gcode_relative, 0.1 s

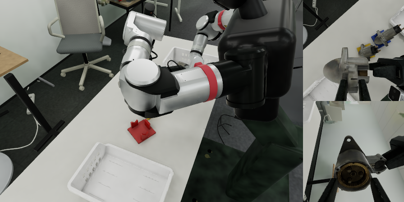R 378 69 315, 65 75 14, -9 -11 99, 55. L 402 119 409, 33 -23 -92, -65 -76 -4, 17. Camera 41 691 913, 31 -61 -73, -89 -45 0

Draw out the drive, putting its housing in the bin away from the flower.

T1 G91 G1 X0.7 Y0.0 Z1.0 A2.2 B-2.2 C-0.2 S54.7
T2 G91 G1 X-2.0 Y-1.6 Z1.2 A2.2 B-2.0 C0.5 S0.3
